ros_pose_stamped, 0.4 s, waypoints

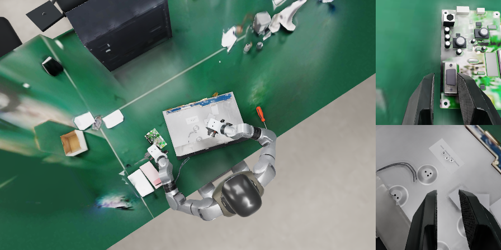R 308 -77 93, 56 40 -72, 57 -82 0, 20. L 370 228 16, 67 8 -74, 10 -99 -2, 20. Camera 269 75 1338, 8 -5 -100, -55 -84 0
right_pose: {position: {x: 0.3082, y: -0.0769, z: 0.0933}, orientation: {x: -0.885, y: -0.279, z: -0.355, w: 0.113}}
right_gripper: {position: 0.0205}
left_pose: {position: {x: 0.3700, y: 0.2282, z: 0.0163}, orientation: {x: -0.931, y: -0.044, z: -0.361, w: 0.025}}
left_gripper: {position: 0.0203}

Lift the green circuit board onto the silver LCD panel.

right_pose: {position: {x: 0.3084, y: -0.0769, z: 0.0935}, orientation: {x: -0.885, y: -0.278, z: -0.355, w: 0.113}}
right_gripper: {position: 0.0200}
left_pose: {position: {x: 0.3690, y: 0.2260, z: 0.0139}, orientation: {x: -0.932, y: -0.042, z: -0.359, w: 0.024}}
